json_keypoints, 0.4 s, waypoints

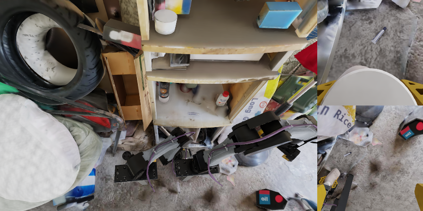R 44 -518 594, 1 -11 -99, -86 -51 5, 93. L 124 -164 155, 5 -72 -69, -100 -9 2, 60. Camera -127 35 1349, 51 -3 -86, -8 -100 -2
{"right": {"points": [42.3, -504.9, 712.8, 92.5, -489.8, 591.0, -4.8, -547.0, 596.2]}, "left": {"points": [118.2, -77.2, 238.2, 84.2, -167.2, 156.0, 164.2, -159.9, 154.1]}}

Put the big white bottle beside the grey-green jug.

{"right": {"points": [42.2, -504.9, 712.7, 92.5, -489.8, 590.9, -4.8, -547.0, 596.0]}, "left": {"points": [128.5, -95.3, 274.1, 119.6, -192.4, 201.5, 159.0, -188.8, 202.6]}}
